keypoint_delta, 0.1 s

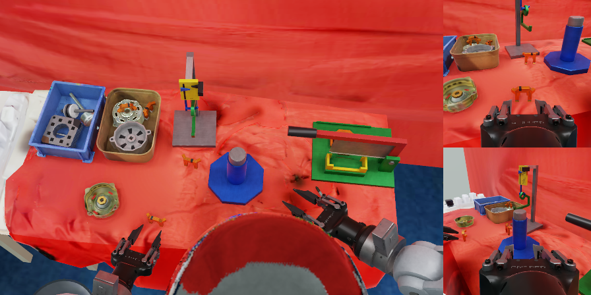R 150 981 391, -70 33 63, 67 0 75, 35. L -162 1081 351, 27 47 84, 95 0 -31, 43. Camera 1107, 0 89 46, 100 0 0

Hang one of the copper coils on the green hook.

R500500500503500503497500497 L505509514504500498495500501
